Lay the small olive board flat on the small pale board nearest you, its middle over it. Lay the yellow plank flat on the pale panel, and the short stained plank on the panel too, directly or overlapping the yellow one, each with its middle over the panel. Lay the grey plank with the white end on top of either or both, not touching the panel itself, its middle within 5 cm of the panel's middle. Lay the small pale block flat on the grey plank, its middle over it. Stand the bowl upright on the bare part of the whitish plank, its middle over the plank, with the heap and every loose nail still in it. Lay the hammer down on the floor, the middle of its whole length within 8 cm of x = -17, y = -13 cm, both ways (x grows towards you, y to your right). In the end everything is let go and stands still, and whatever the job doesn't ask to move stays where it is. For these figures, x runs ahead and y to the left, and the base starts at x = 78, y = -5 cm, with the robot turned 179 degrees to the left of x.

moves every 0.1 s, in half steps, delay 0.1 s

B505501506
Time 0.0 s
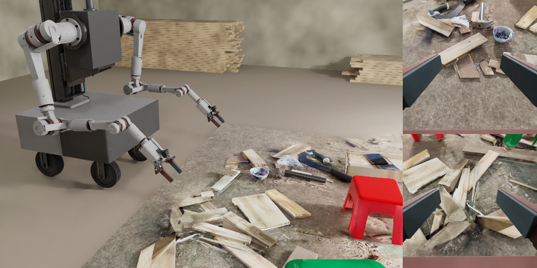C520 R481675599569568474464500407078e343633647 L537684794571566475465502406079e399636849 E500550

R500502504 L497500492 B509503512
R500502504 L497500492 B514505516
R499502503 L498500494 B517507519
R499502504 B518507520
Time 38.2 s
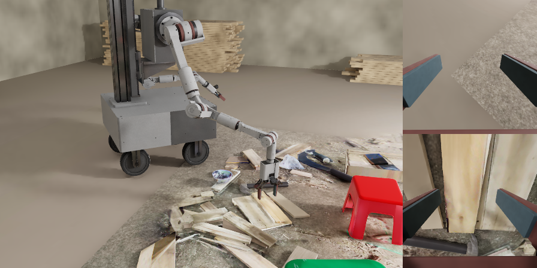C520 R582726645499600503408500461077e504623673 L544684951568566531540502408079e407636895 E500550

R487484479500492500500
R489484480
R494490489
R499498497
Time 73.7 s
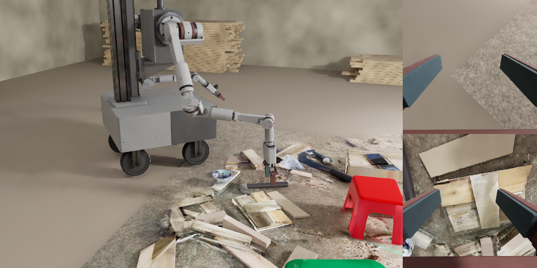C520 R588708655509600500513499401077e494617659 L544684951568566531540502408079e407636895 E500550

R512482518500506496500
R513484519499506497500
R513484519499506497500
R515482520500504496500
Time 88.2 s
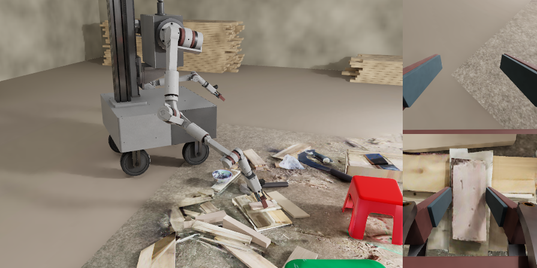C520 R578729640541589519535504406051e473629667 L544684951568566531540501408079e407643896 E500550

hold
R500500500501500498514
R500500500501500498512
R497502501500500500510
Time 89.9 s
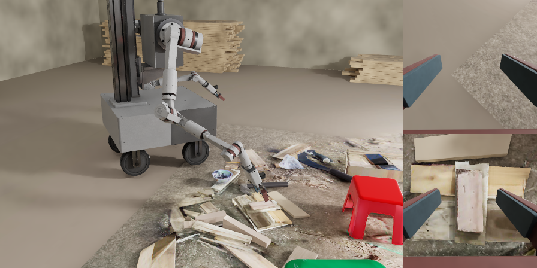C520 R578721640542589519535504406077e469627665 L544684951568566531540501408079e407643896 E500550

R500474496
R500474496
R501472498
R501472498
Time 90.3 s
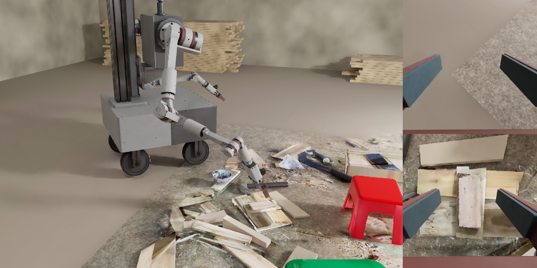C520 R578715639542589519535504406077e468626663 L544684951568566531540501408079e407643896 E500550

R501484498
hold
hold
hold
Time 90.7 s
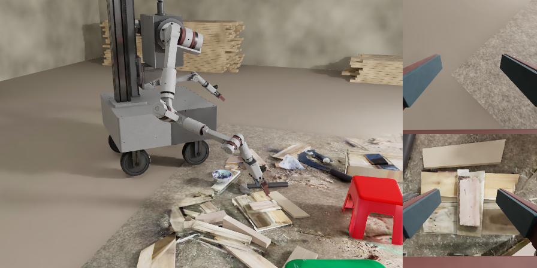C520 R578712639542589519535504406077e467625662 L544684951568566531540501408079e407643896 E500550

hold
hold
hold
hold
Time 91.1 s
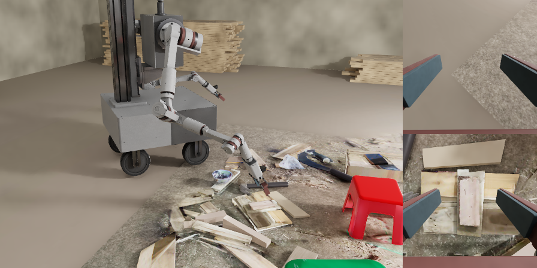C520 R578712639542589519535504406077e467625662 L544684951568566531540501408079e407643896 E500550

hold
hold
hold
hold
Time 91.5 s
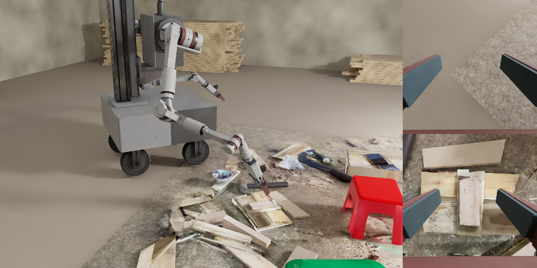C520 R578712639542589519535504406077e467625662 L544684951568566531540501408079e407643896 E500550

hold
hold
hold
hold
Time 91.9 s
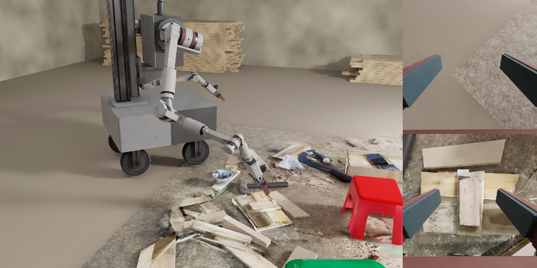C520 R578712639542589519535504406077e467625662 L544684951568566531540501408079e407643896 E500550

done
